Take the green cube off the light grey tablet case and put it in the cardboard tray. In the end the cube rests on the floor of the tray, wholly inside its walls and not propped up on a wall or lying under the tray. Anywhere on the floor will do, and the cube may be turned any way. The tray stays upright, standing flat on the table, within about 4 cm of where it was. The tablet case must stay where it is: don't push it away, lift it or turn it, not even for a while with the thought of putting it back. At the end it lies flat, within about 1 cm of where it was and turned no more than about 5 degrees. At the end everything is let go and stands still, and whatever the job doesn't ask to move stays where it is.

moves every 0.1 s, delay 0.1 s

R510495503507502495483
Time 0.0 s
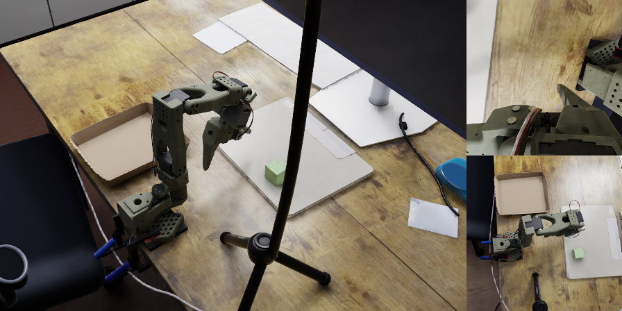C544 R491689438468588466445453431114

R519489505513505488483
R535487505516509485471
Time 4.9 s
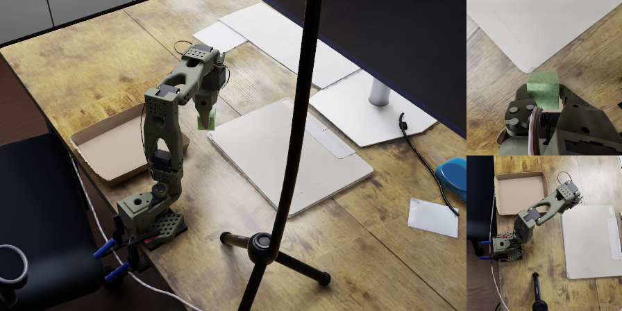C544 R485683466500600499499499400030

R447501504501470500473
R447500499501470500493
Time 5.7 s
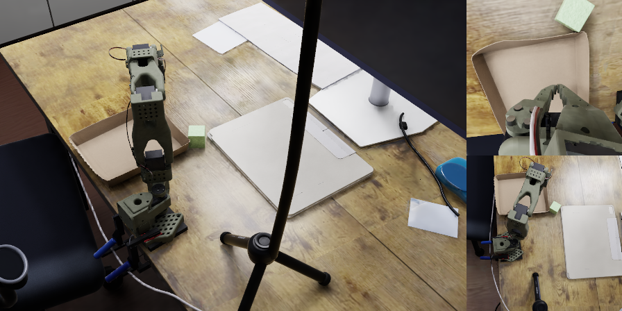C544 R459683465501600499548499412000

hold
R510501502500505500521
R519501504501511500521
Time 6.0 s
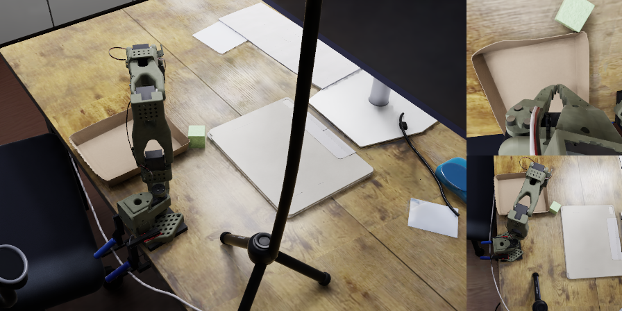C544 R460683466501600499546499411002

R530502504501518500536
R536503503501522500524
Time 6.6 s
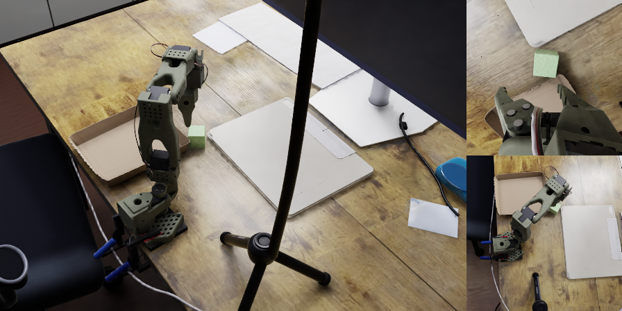C544 R479684467501600502510502401060

R509506498499506500500
R504503499
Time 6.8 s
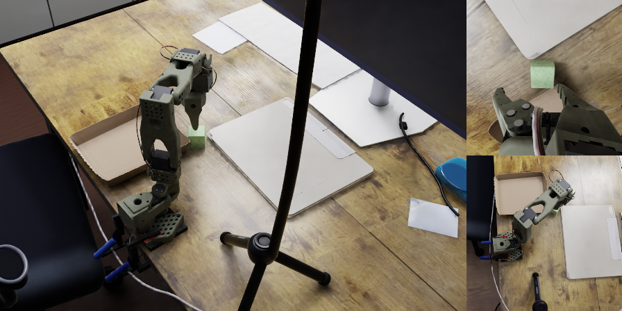C544 R482685466501600501503501400061

R501502500
R501502500
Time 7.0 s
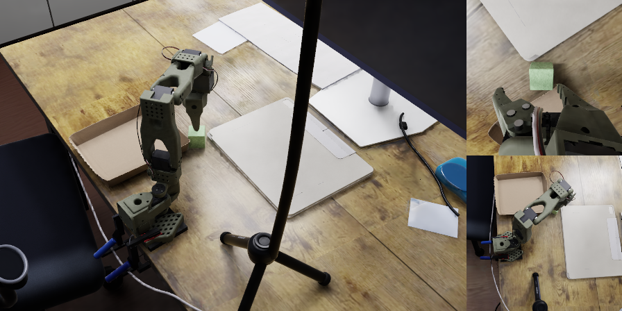C544 R483686466501600501503501400061

R501502501
R501502501
hold
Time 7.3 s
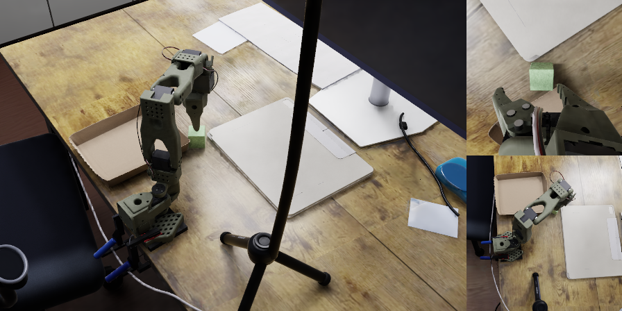C544 R483686466501600501502501400061

hold
hold
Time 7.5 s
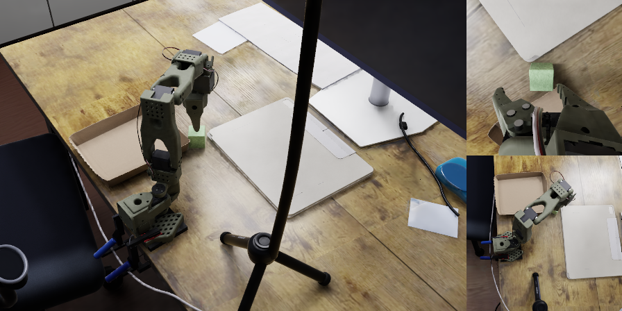C544 R483686466501600501502501400061

hold
hold
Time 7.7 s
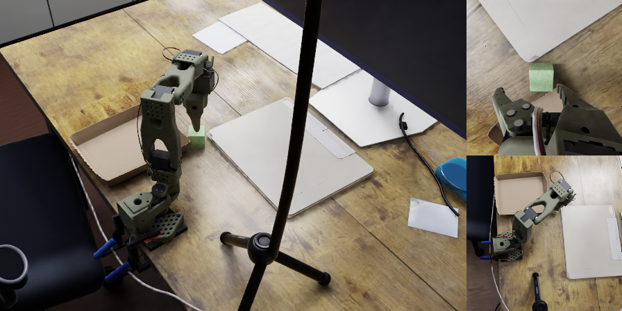C544 R483686466501600500502500400061

hold
R500508499
R500515499
R499519498
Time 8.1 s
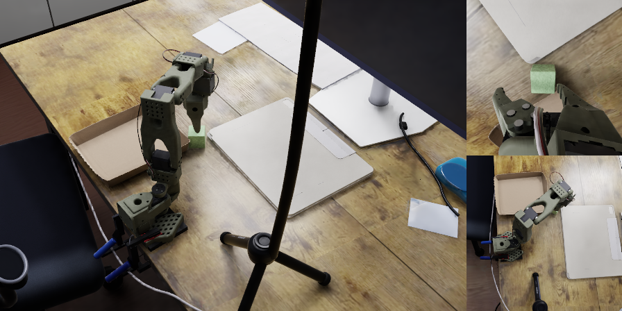C544 R483688467501600502502502400061

R499519498
R499515498
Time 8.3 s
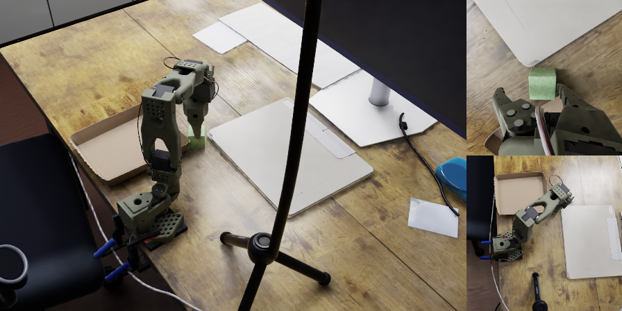C544 R483692466501600502502502400061

R500511499
R500506500500500500473
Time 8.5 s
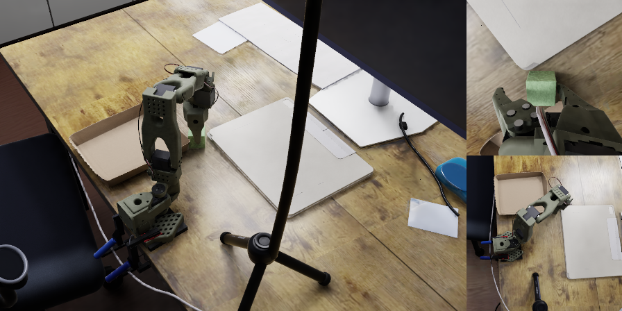C544 R483695466501600501502501400061

R499502501500500500473
R499501502500499500460
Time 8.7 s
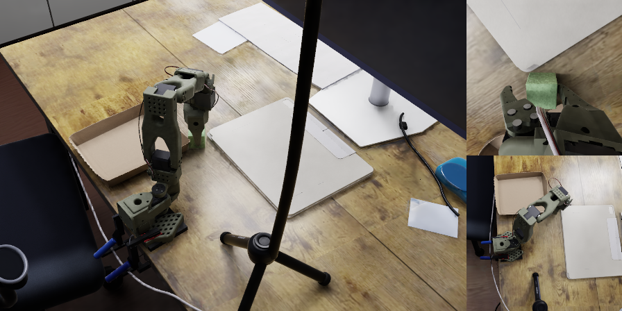C544 R483696467501600502502502400045

R500500503500499500462
R500500502499499500468
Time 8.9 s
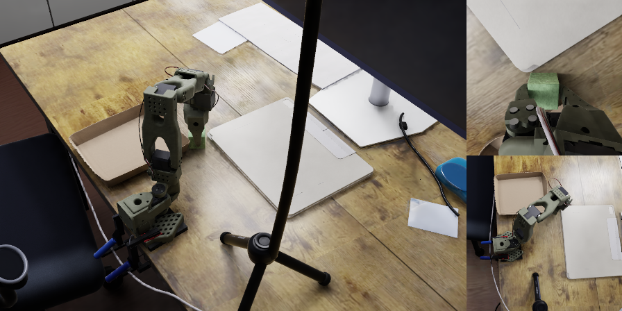C544 R483696467501600501502501400033

R499500502499499500468
R499489501499499500468
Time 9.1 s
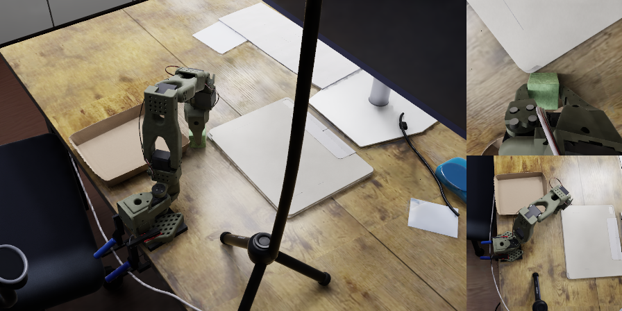C544 R483696467501600502502502400033

R499479500
R499470502
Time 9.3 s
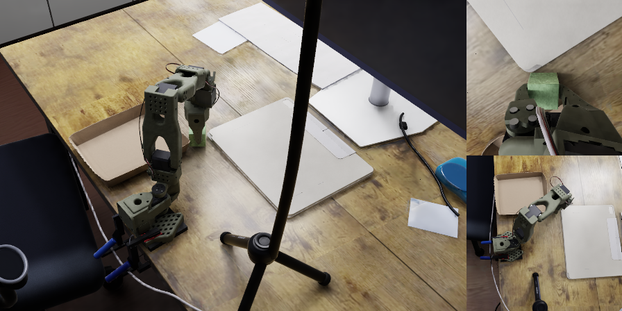C544 R483695467501600500502500400033

R499464504
R499478503
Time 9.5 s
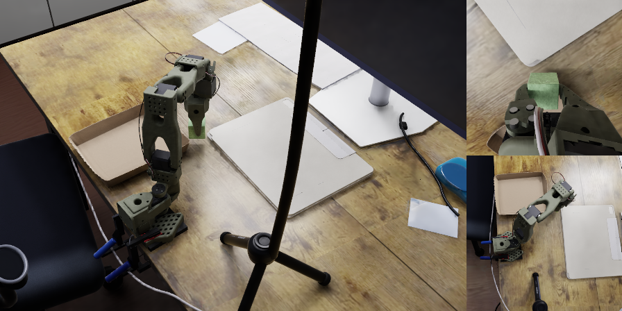C544 R483688467500600498502498400033

R499493501
R499497500
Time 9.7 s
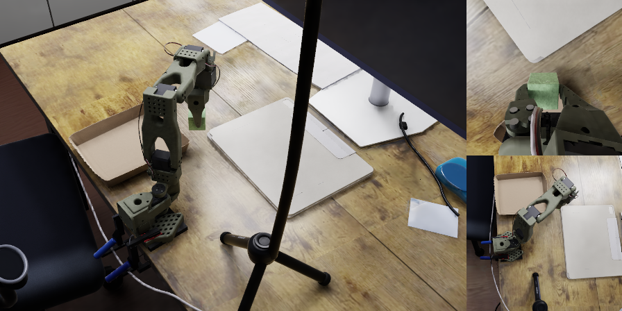C544 R483685468500600500502500400033

R499497500
R499498500
R499498500
R499498500
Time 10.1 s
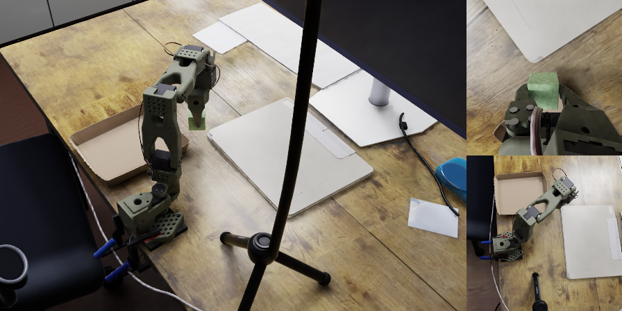C544 R483685468500600500502500400033

hold
hold
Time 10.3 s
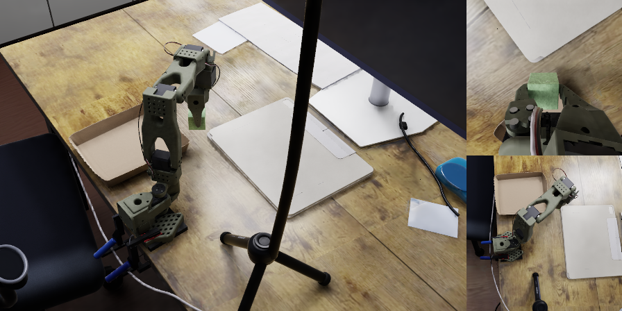C544 R483685468501600500502500400033

hold
R487499502500493500490
R475499503500486500490
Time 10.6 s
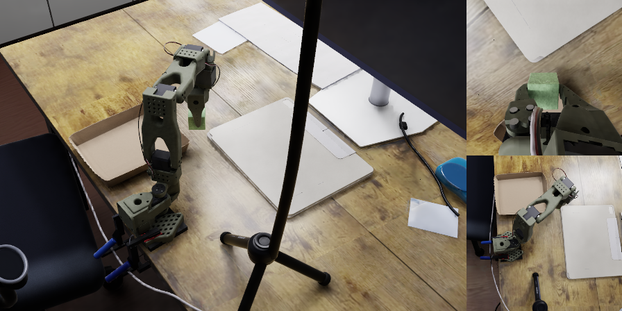C544 R483685468501600500503500400033

R462499501500479500490
R456499498500476500490
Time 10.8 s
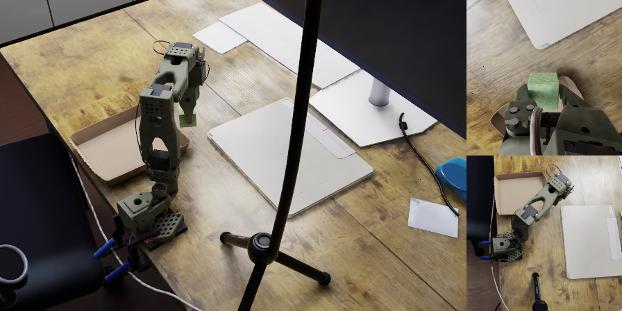C544 R478684469501600502511501401033

R452500494500473500490
R451501490499472500490
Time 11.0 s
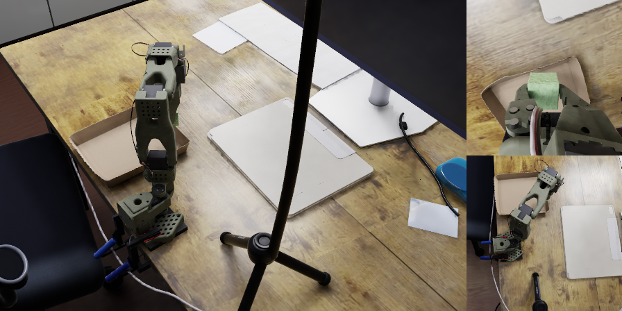C544 R467683468500600501533501406033

R456508486499474500490
R461515484500476500490
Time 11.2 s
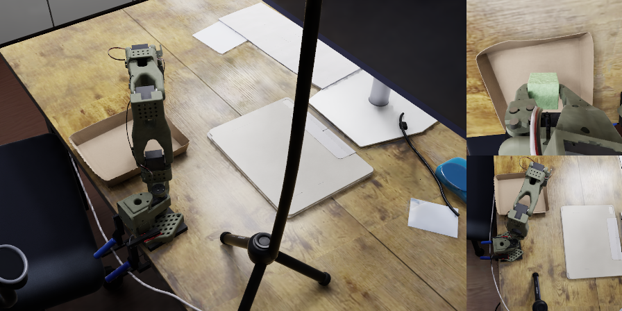C544 R457684465500600500551500414033

R476522489500484500490
R488527493500492500490
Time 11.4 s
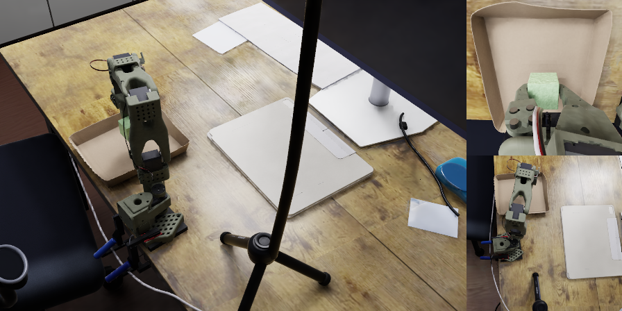C544 R449687462500600500564500423033

R496523496499497500490
R499517497
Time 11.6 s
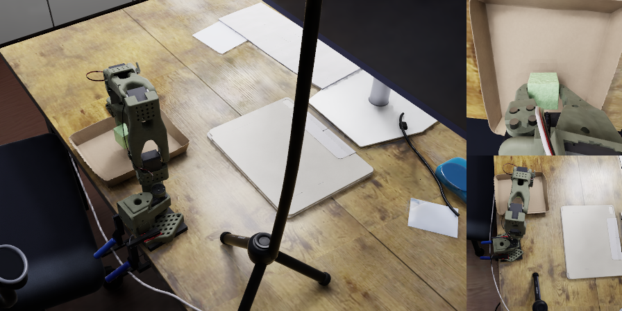C544 R448692462499600502567502425033

R500510498499499500524
R500506498498499499524
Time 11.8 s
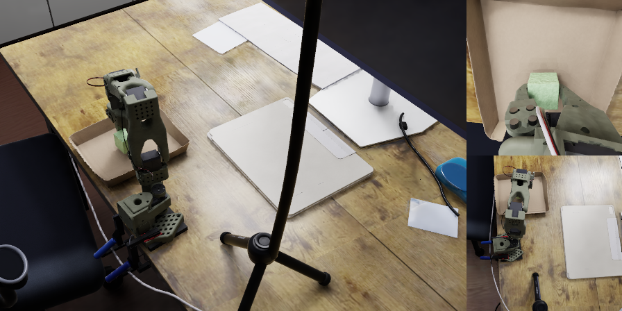C544 R447694461499600502567502426034

R499504499499500500521
R500504499499500500505
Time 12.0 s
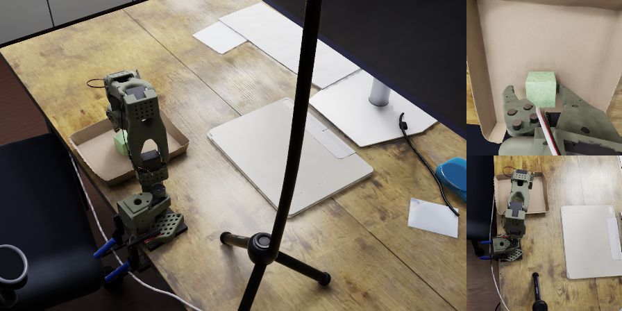C544 R448695461500600502567501426053

R500503499
R499502499
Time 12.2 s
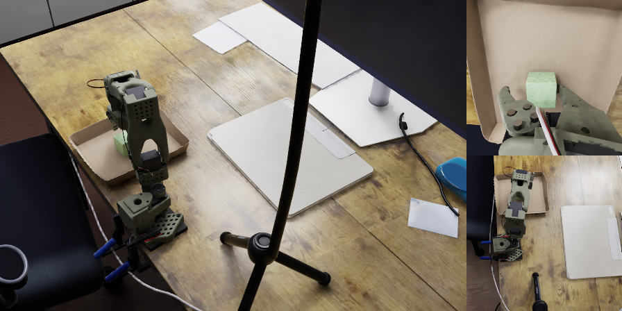C544 R448695461500600502567501426055

R499502499
R500502499
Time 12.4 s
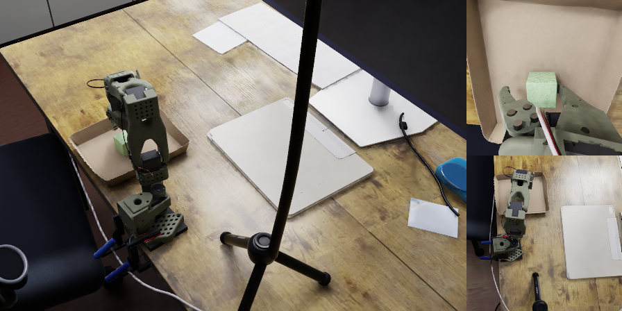C544 R447695461500600502567502426055

hold
hold
